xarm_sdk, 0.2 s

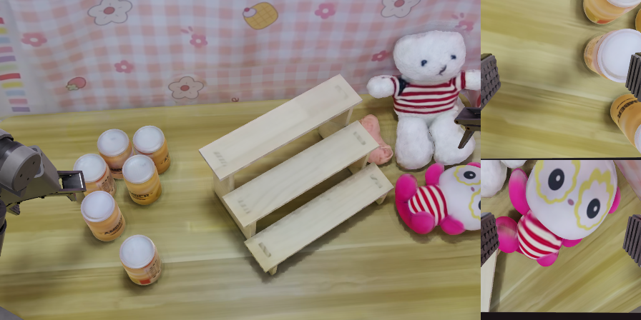R 446 -410 173, -2 0 -100, -69 -73 2, 81. L 412 328 164, 22 6 -97, 22 -98 -1, 81. Camera 21 30 957, 49 -3 -87, -5 -100 0
right.set_servo_cartesian([446.4, -410.2, 173.2, 179.1, 0.9, -43.5])
right.set_gripper_position(850)
left.set_servo_cartesian([411.7, 327.7, 164.2, -179.5, -13.4, 12.7])
left.set_gripper_position(850)

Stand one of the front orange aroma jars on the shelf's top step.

right.set_servo_cartesian([446.3, -410.2, 173.2, 179.1, 0.9, -43.6])
left.set_servo_cartesian([387.8, 261.1, 141.2, -178.6, -15.0, -1.5])
